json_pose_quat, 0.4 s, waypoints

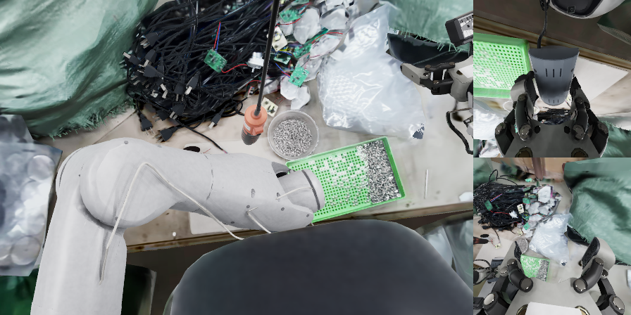R 454 -343 340, 79 22 -57, 28 -96 1, 121. L 247 -66 56, 0 0 -100, -25 97 0, 63. Camera 194 26 1023, 18 -2 -98, -13 -99 0
{"right": {"position": [0.454, -0.343, 0.340], "rotation": [0.059, -0.878, -0.129, -0.458], "gripper": 0.121}, "left": {"position": [0.247, -0.066, 0.056], "rotation": [0.000, -0.127, 0.992, 0.002], "gripper": 0.063}}

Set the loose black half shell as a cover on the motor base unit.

{"left": {"position": [0.245, -0.067, 0.054], "rotation": [-0.001, -0.124, 0.992, 0.002], "gripper": 0.094}}
